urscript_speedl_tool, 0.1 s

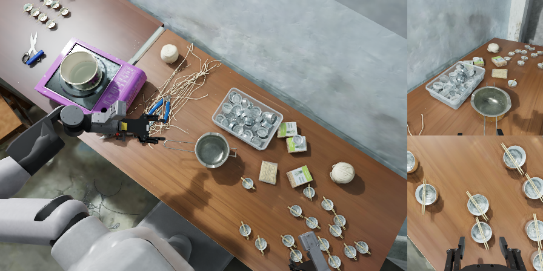R 320 978 -148, -8 97 24, 95 1 30, 54. L -140 857 262, 90 44 3, 3 1 -100, 55. Camera 1034, 0 96 27, 100 0 0

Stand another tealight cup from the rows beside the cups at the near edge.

speedl(in_tool([0.005, 0.009, 0.076, 0.00, 0.00, 0.00]), a=5) # right
rq_move(59) # right
speedl(in_tool([0.000, 0.000, 0.000, 0.00, 0.00, 0.00]), a=5) # left
rq_move(50) # left
